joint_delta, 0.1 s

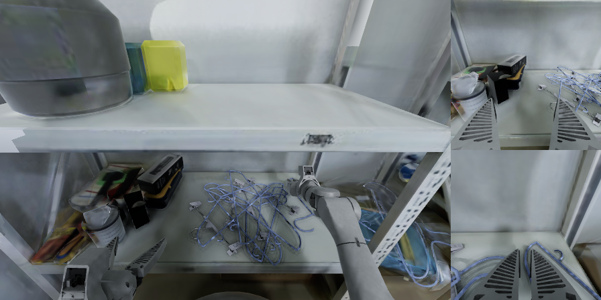R joints -42 -4 5 -100 2 -48 2, 718 -299 46, 87 -5 -49, -5 -100 2, 21. L joints 128 -3 -7 -163 -4 17 -6, 334 251 161, 93 -2 -37, -2 -100 0, 119. Base. Camera 34 23 617, 87 0 -50, 0 -100 0

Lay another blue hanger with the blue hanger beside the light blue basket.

R492506494444501453493506 B500500500
